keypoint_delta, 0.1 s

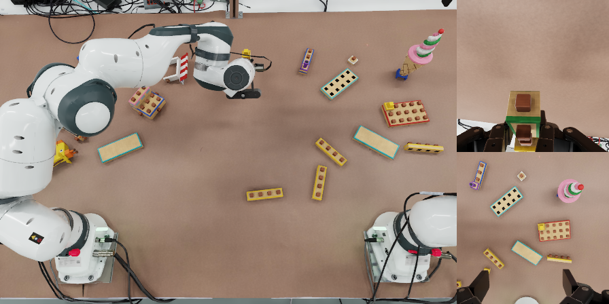R 572 550 593, 0 100 -8, 100 0 4, 90. L 58 931 704, 12 74 66, -99 12 5, 32. Camera 1038, -1 94 35, 100 1 0

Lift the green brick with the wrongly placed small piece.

L482451494511505486446509499
